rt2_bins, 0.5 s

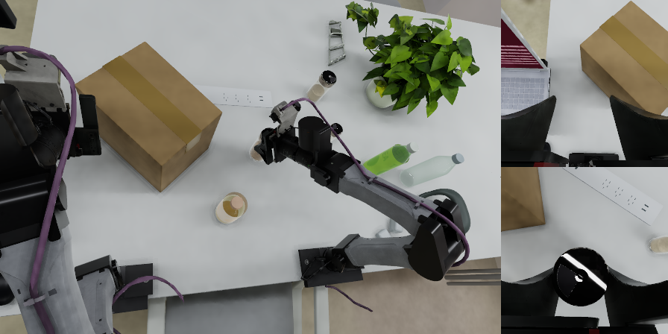R 338 -100 114, 66 45 -60, 56 -83 0, 56. L 270 354 315, 84 1 -55, 1 -100 0, 87. Camera 2 196 852, 32 -30 -90, -10 -95 28

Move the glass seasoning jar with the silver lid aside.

0 131 75 123 128 129 113 129 128 128 128 128 128 128 0
